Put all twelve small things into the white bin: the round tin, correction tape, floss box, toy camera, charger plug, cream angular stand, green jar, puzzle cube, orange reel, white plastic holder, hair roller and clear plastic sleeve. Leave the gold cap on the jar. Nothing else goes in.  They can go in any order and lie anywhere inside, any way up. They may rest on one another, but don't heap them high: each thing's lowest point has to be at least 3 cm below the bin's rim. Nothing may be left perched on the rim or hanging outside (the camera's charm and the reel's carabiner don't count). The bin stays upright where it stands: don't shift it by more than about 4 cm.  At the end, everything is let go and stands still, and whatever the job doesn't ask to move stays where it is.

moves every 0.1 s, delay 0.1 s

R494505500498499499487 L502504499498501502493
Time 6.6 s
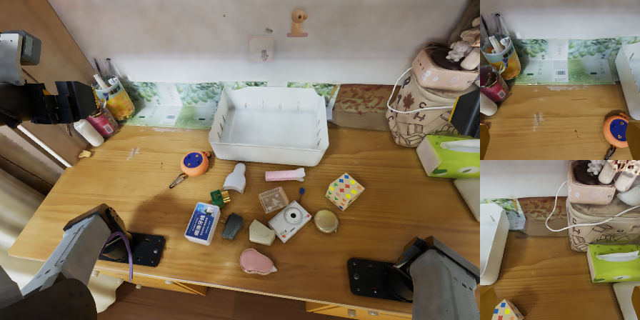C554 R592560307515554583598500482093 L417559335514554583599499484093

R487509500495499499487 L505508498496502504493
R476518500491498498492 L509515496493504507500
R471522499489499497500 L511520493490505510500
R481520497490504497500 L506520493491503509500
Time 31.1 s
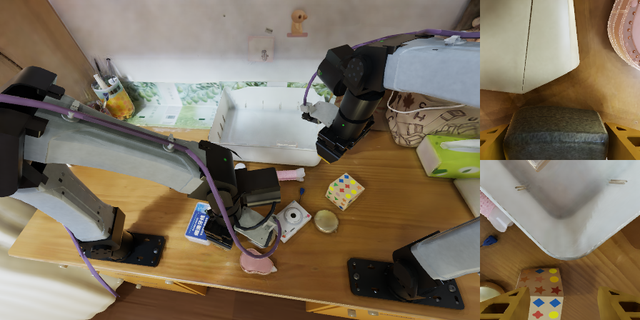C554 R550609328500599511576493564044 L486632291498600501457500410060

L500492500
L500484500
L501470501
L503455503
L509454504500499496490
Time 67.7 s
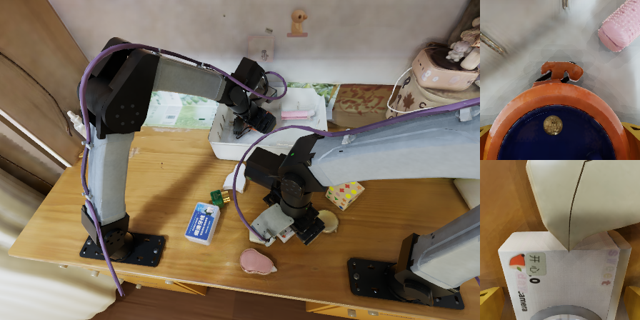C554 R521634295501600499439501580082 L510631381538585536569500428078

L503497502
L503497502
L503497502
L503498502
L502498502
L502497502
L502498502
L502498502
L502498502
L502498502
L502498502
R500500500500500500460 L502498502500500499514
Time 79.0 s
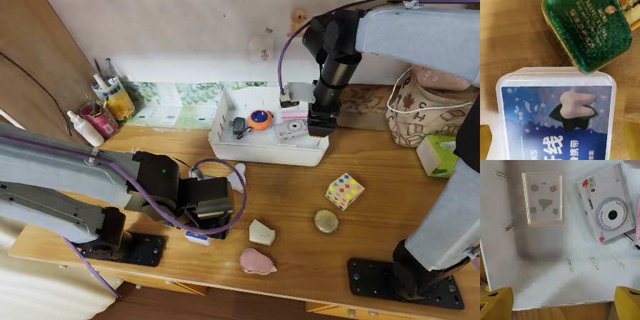C554 R542604347491599512519490598068 L469630296505598518597500474090

R515485467501522505500 L502503501
R515486467502524505500 L501503501
R513489471502520504500 L501503501
R513492472503521505500 L501503501
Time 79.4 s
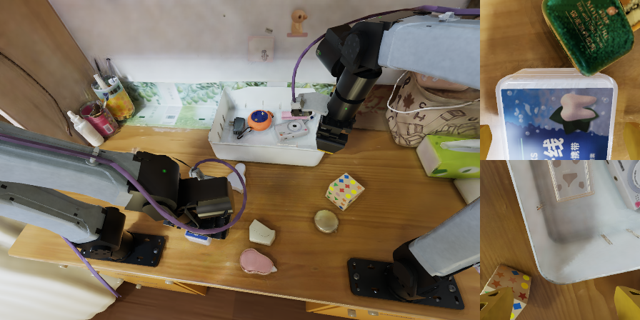C554 R546604337491599510535493593068 L469630296505598518596500474090

R515496471502523505500 L501503501
R514498474501520505500 L501503501
R513500475503521505500 L501502501
R512503474503522505500
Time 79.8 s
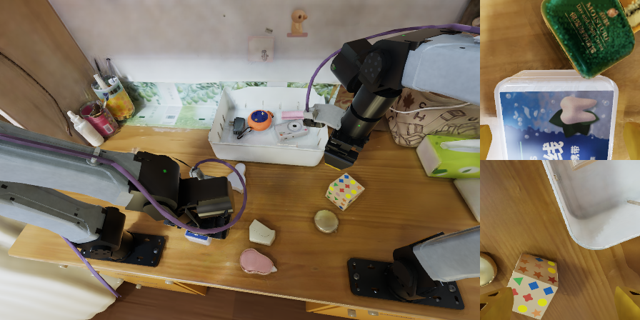C554 R551606325490599510553496585068 L469631297505598519596500473090

R511505475503520505500
R510503479503519505500
R508501486504518505500
R508502487504516504500
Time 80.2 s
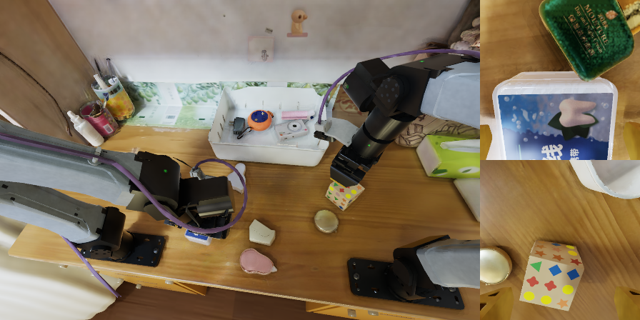C554 R554611316490599510566499575068 L469631297505598519596500473090

R505499491505513503500
R504498493505511503500
R504497495505510503500
R504497495504509503500
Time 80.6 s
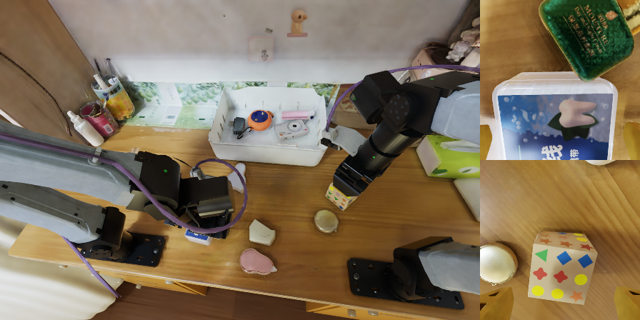C554 R556613312489599511573501568068 L469631297505598519596500473090

R504497496504509502500
R503497497504508502500
R503497497504508502500
R503497496504508502500
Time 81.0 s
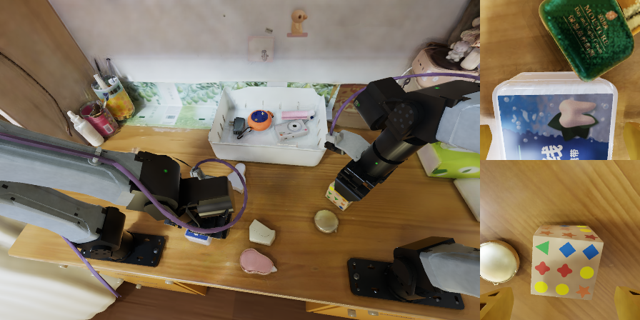C554 R557615309489599511577502564068 L469631297505598519596500473090

R503496497504507502500
R502495499505505502500
R501494502505504502500
R501493503505504501500
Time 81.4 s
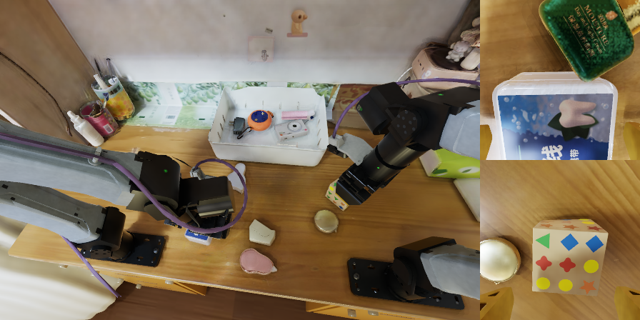C554 R558616307489599511579502561068 L469631297505598519596500473090

R501493503504504501500
R501493503504504501500
R501493503504503501500
R501493503504503501500
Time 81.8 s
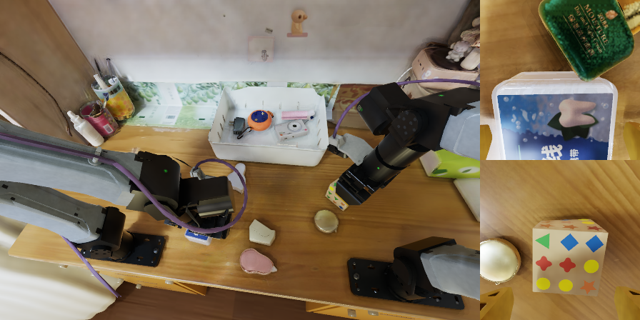C554 R558616307488599511580502561068 L469631297505598518596500473090

R501493503504503501500
R501493503504503501500
R501493503504503501500
R501494502504503501500
R500495502503502501500
R500497501
hold
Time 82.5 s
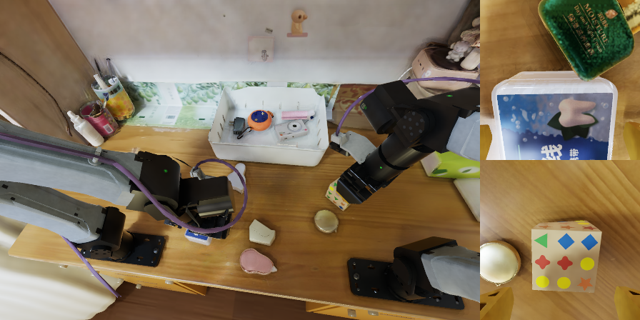C554 R558614308488598515581501559068 L469631297505598518596500473090

hold
R499505502501502500515 L500500500500500500460
R499511503501504500515 L500500500500500500460
R498521504501504500508 L500500500500500500460
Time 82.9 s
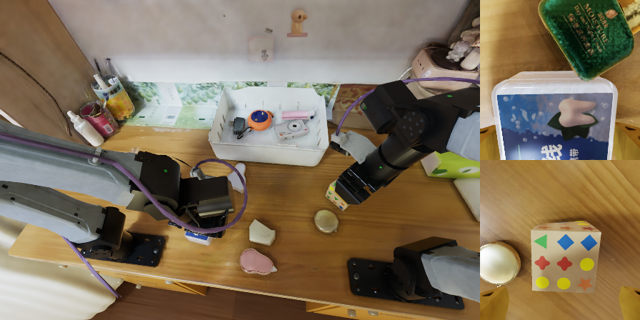C554 R558615308488598515581501558079 L469631297505598518596500473065

R497527505500504499500 L500500500501500500460
R496528507 L500500500501500500460
R495527510 L500500500501500500460
R495522510 L500493499
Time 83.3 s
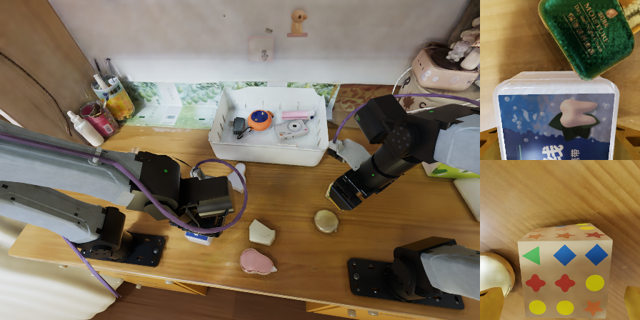C554 R558623308488598514584503554082 L469631297505598518596500473058

R496519511 L500485499
R497514509 L500471498
R497512507 L500456498
R498509504 L501458498
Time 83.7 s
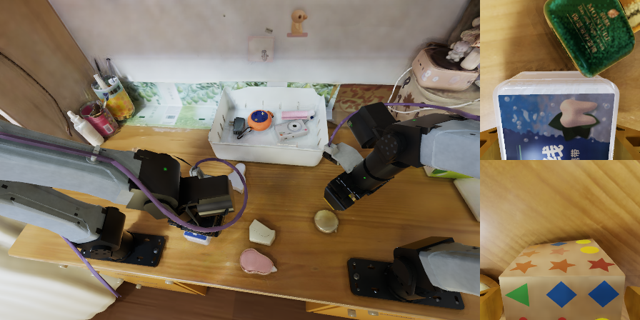C554 R557627310487598515585503553082 L469628297504598518596501473058

R499507502 L503460507
R500506500 L502464515500498502490
R500505499 L507462521
R501506499 L512465527
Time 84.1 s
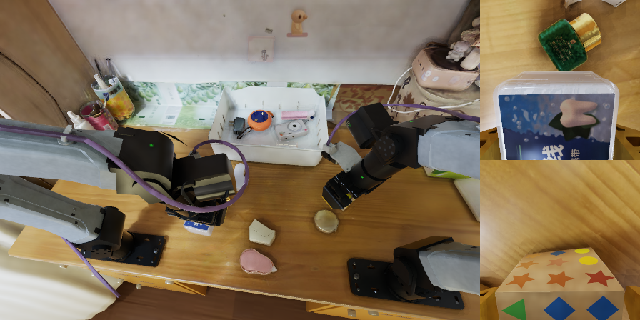C554 R556628312487598517585502553082 L473617299508598519597497475058

R501506498 L512470528500501504490
R501505498 L513473530499502504490
R501505498499499497500 L508480520499503503490
R501505498499499497500 L510480520499503502490
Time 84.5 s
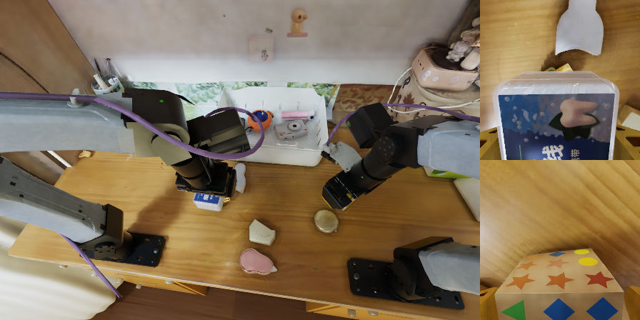C554 R556628312487598517585502553082 L479608310506598520598498478058

R501505498499499497500 L512479522499502502490
R501505498499499497500 L518475530
R501505498499498497500 L513480522
R501505498 L512484522
